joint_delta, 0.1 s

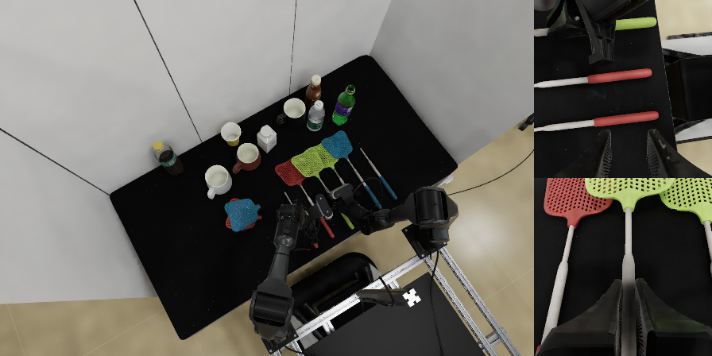R joints 60 109 -30 66 -41 -12, 273 -98 42, 74 10 -66, 4 -99 -11, 8. L joints -42 93 -67 -21 61 64, 205 40 161, -14 -34 -93, -99 11 11, 26. Camera 85 254 1362, 26 -13 -96, -49 -87 -1

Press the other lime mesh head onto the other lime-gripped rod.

R508588489451422605492 L500500500500500500501
